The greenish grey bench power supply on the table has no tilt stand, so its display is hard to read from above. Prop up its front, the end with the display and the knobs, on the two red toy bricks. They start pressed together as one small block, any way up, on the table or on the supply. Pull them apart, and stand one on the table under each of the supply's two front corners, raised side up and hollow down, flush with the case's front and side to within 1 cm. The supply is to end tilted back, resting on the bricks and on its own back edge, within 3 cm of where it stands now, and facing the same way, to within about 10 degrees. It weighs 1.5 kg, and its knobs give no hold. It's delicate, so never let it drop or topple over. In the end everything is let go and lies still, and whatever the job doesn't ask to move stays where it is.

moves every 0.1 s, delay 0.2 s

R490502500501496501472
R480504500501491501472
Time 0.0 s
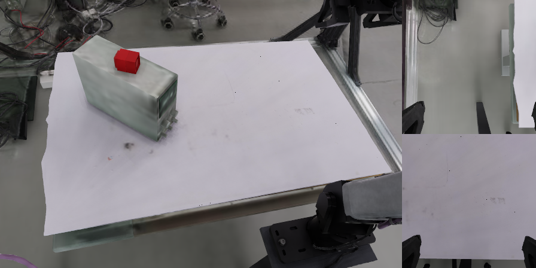C555 R570568359488589543597502522090 L395564320485588545597504525090

R457508500503482502485
R440509501505474504500
R426511501507468505500
R420509502509465507500
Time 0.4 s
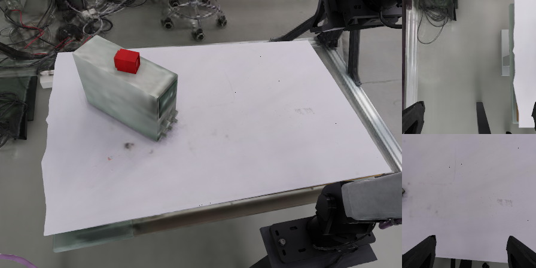C555 R562571358484590540595503532063 L395564320485588545597504525090

R417508504511463508500
R415509506511463509500
R414511507510462510500
R412511507509462510500
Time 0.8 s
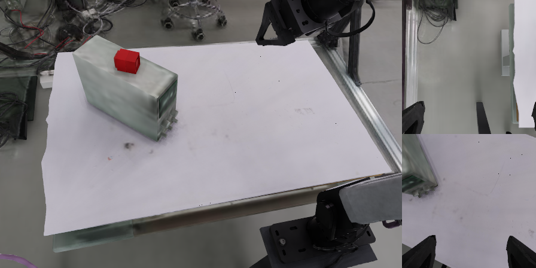C555 R538577357466587535576504564063 L395564320485588545597504525090

R411510506510461511500
R410508504510461512500
R418502504510464513500
R426495504511467513500
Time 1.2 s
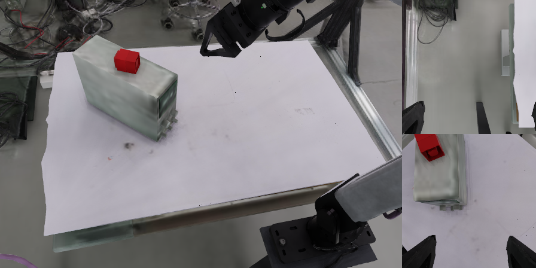C555 R512585357450584522547505588063 L395564320485588545597504525090

R446489504509476512500
R463487502507482510500
R478487500505489508500
R486488499504493506500
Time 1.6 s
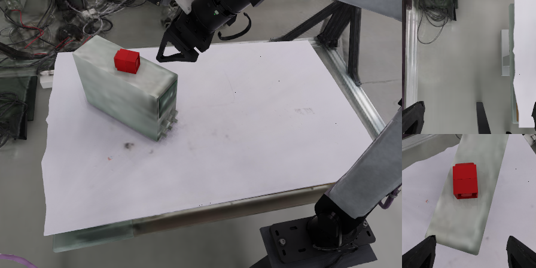C555 R493589358439579510520503598063 L395564320485588545597504525090

R490489499503495505500
R491491498502496504500
R492491498501496504500
R492492498501496503500
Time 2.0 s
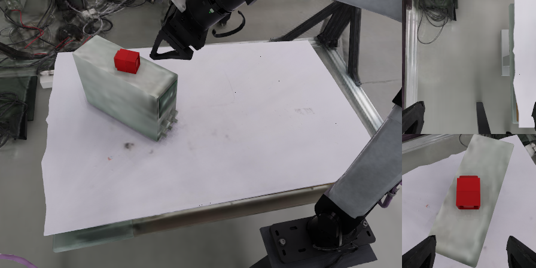C555 R490588359436576509515501599063 L395564320485588545597504525090

R493492499501497503500
R495494500501498502500
R498499500
hold
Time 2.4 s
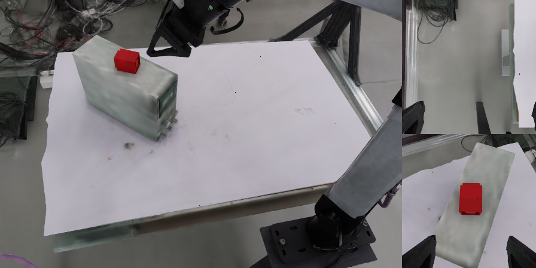C555 R488586358434575508512500599063 L395564320485588545597504525090

hold
hold
hold
hold
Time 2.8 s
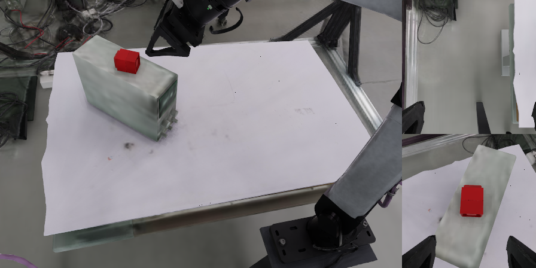C555 R488586358433574508512500599063 L395564320485588545597504525090

R498505501
R495510501
R490521501500502500500
R486532500499503499500
R485540500498505498500
R485540504498506498500
R487532506500506499500
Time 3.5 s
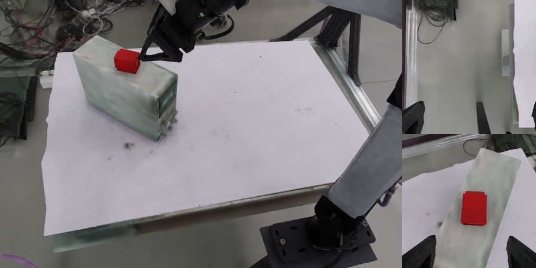C555 R484590358432573507510499599063 L395564320485588545597504525090

R489524508501506499500
R493517507501505499500
R496513506500504499500
R500511504499504499500
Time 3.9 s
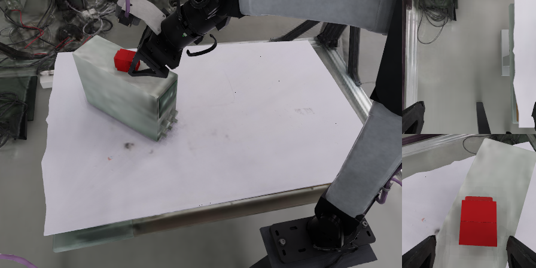C555 R479599358433574508512500599063 L395564320485588545597504525090

R502510503499504498500
R503509501499504498500
R504509501499504498500
R504509501499503497500
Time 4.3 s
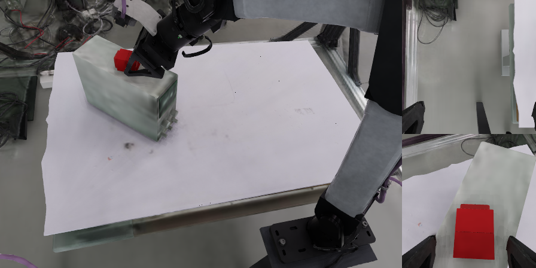C555 R477599359432573509512499599063 L395564320485588545597504525090

R505510500499503497500
R505509500499503497500
R504508499499502498500
R502503500499501499460
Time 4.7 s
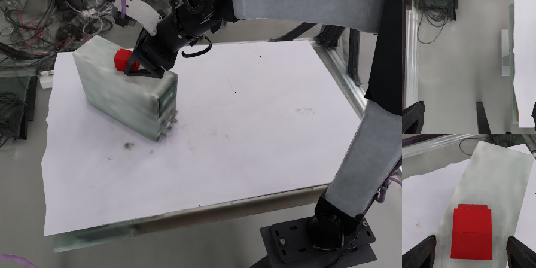C555 R478600359433573510514499599063 L395564320485588545597504525090

R500500500500500500460
R499499500500500500470
R500499500500500500484
R499499500500500501485
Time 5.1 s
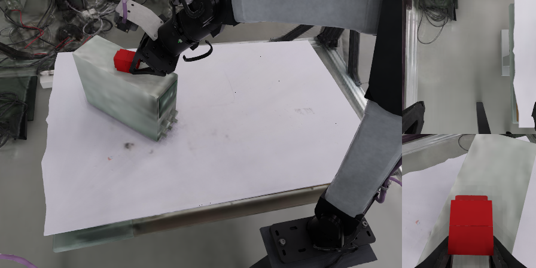C555 R478602359434575510515500599031 L395564320485588545597504525090

R499498500500500501485
R499492500 L510502501504498499473
R499485500 L520505502508496498473
R496474491500496505490 L541509504518492494485
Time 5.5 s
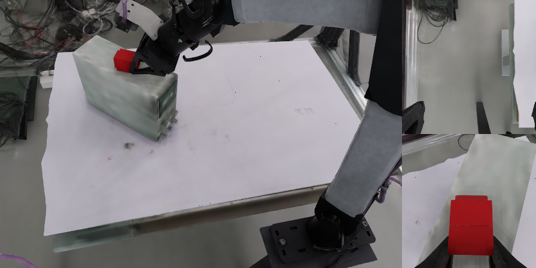C555 R478602359434575510516500599031 L395564320485588545597503525084

R492463483501492509490 L555508507527488491500
R485458466501485518490 L564507511535484482500
R479452451502478526490 L565504517539481475500
R479456449502477528490 L562501522539480466500
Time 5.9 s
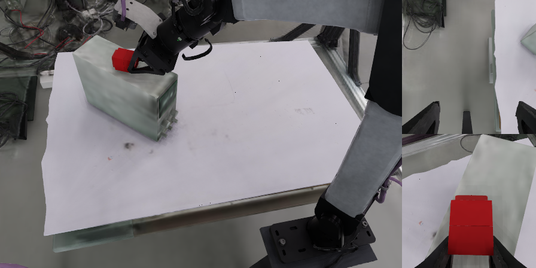C555 R477600357433573508513502599031 L411571318491582556597494525063

R480462455503478527490 L561498525537481459500
R485469472503484520490 L557494525534483452500
R491473484504489515490 L556489524532486447500
R495475492504493511490 L553486522527490445500
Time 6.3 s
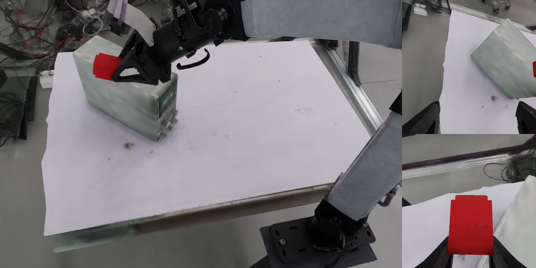C555 R472594344419559493495504600031 L435579319507562578587458525063

R498479494504495508490 L551482520524493444500
R500482494503497506490 L539476517520495452500
R501484495503497505490 L530474515517496459500
R501486495503498504490 L516471511513497472500
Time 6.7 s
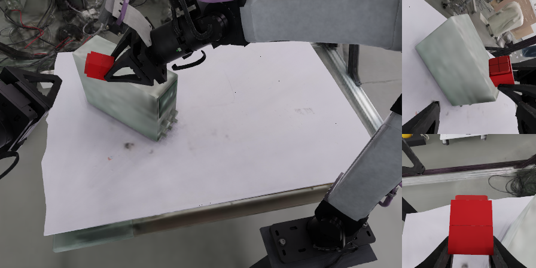C555 R470591342416553490490503599031 L453586322526539588557420519063

R500490497502498503490 L507473507511497481500
R500497499 L501478504508498489500
L499485502506498493500
R500503500 L499492501503499496500
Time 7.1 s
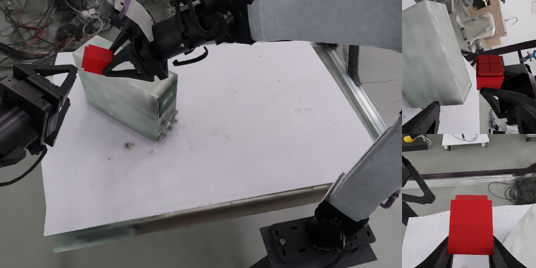C555 R470586341413549489488500599031 L459584325532524591535407512063

R500503501 L499495500502499498500
R500503501 L499497500
R500503501
R500503501
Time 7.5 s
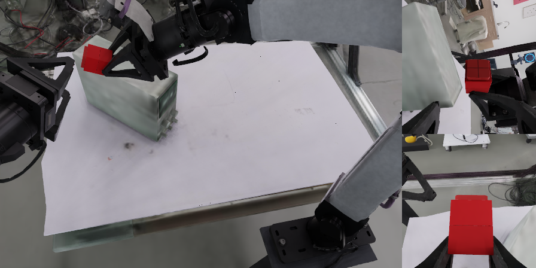C555 R470586341413549489487499599031 L459581326533520592531405510063

R500503501
R500502501
R500503501
R500503501
R500502500
R500502501
R500502501
R500502500
R500502500
R500502501
R500502500
R500502501
R500502501
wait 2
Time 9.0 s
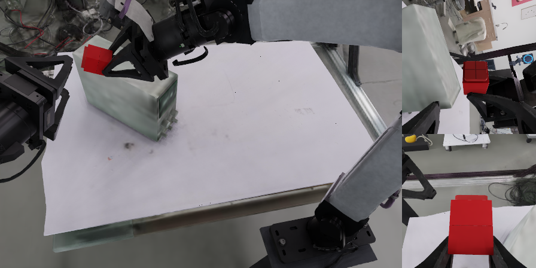C555 R470587341413549489487500599031 L459581326532519593531405509063

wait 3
L502502505
L505503510
L509505519
L513503527500500500500
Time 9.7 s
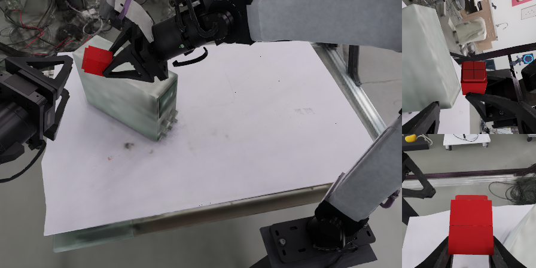C555 R470587341414549489487500599031 L459581326532520593531405509063

L513496530502500498500
L512486531505500496500
L510476525508500495500
R500499498 L508477521508500495500
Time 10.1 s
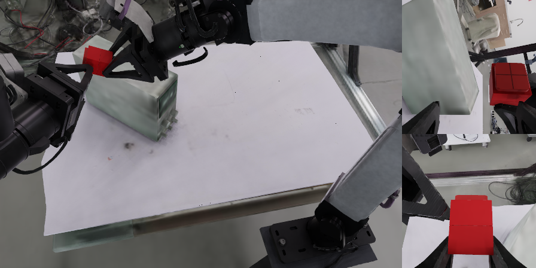C555 R470587341414549489488500599031 L462590333531529591536408517063

R498498494 L505476517508500495500
R498497491499497501490 L503476514508499495500
R497497490498496502490 L501476512507499495500
R497497489498496502490 L501476511507499495500
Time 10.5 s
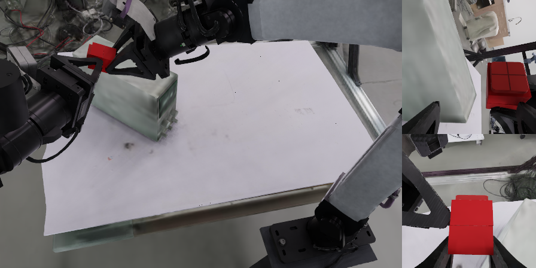C555 R471588344414551493491498600031 L465590336532528590536408516063

R497497489498495502490 L500477511507498495500
R498498489498495501490 L500477510507498496500
R498498489498496501490 L500477510506498496500
R498498489498496501490 L500478510506498496500
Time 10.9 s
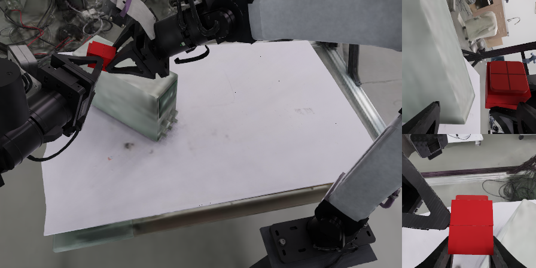C555 R471587344414550494492498600031 L465590337532527591535408515063

R498498489498496501490 L500478510506498496460
R499499489497496501490 L500479509506498496460
R499499488497495500490 L497486508504497497470
R499499488498495500490 L493496506501496499491
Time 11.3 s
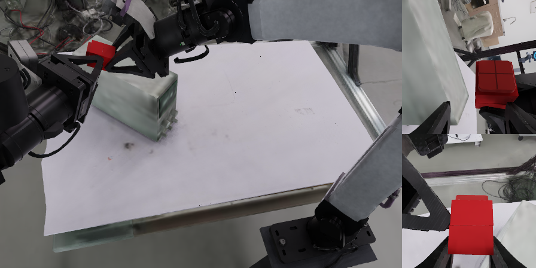C555 R470587344413550494492497600031 L466587338534523591533406511034

R499499488498495500490 L493498506500496499495
R499499488498495501490 L492499506500495500500
R499499488498495501490 L492499506500495500500
R499499488498495501490 L492499506500495500500
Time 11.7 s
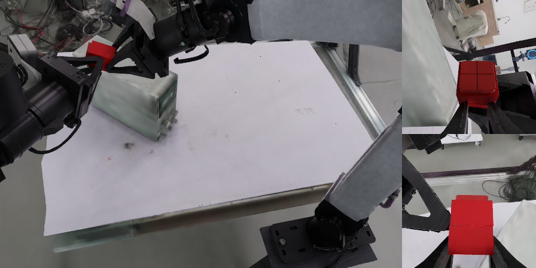C555 R470587344414550494492498600031 L467585338536521591532406509015

R502500489498495501490 L489498506500495500500
R505501489498495501490 L486497506500495500500
R510502490498495501490 L481495505500495500500
R515504490498495501490 L477494504500495500500
R516505490498496500490 L476494504500494500500
R518505491498496499490 L475493505501493500500
R517501491499496500490 L478495504501494500500
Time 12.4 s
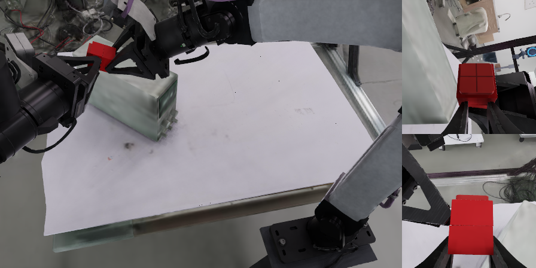C555 R471588344413549493491498600031 L466584338537522590532406509015

R517498498 L485497501500497501500
R516497507503503501490 L490499498
R516497512504505500490 L491501497
R517498515505506500490 L492502497
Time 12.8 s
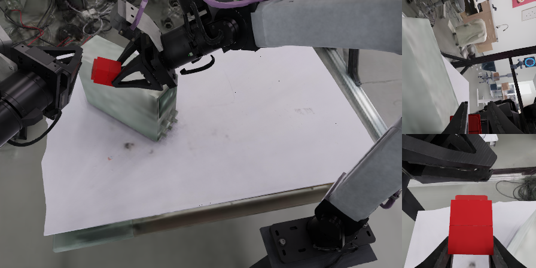C555 R474590338414548483482504598031 L459581339531519593531405509015

R516497518505507499490 L495503497
R514497517505507499490 L499504497498502501500
R511497517505507499490 L501505497498502501500
R510496517506507499490 L501505497
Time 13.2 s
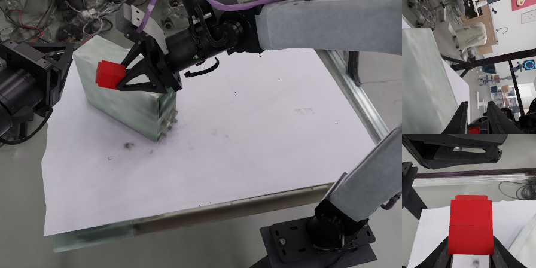C555 R475591337414548481481505598031 L456580339530519594531405509015

R510496517506507500490 L500505497
R510496517506507500490 L500505497
R509497516505507499490 L500504498
R505499512504505499490 L500504498
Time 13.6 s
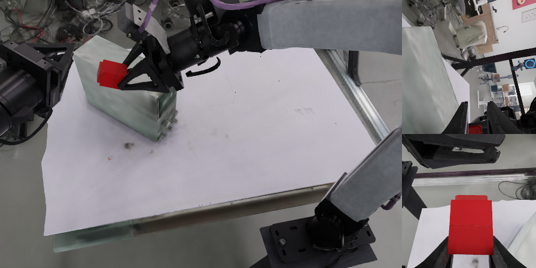C555 R476590338414548482482504598031 L457580339531519593531405510015

R501502508503503499490 L500504499
R500502504 L499503499
R500501502 L499502499
hold
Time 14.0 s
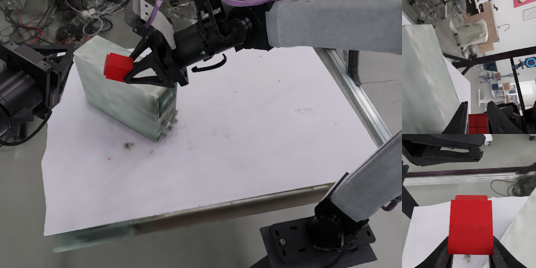C555 R478590341414549488486500599031 L457581339531520593532406510015

hold
hold
hold
L503501501500500500540
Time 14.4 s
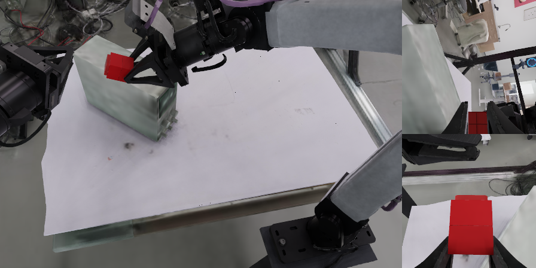C555 R478590341414549489487500599031 L456581339531521593532406510015

L505502501500500500540
L511503502500501500527
L517505503500501500506
L523505505
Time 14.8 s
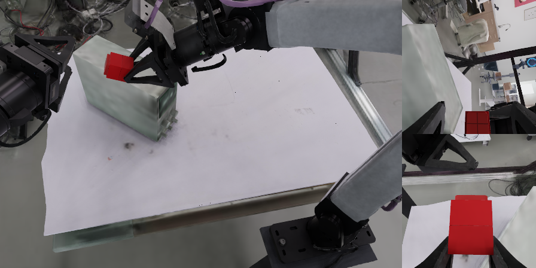C555 R478590341414549489487499599031 L457582338532521592532406511056

L523502506
L517496507503498497500
L513490508504497496500
L512487508504497495500
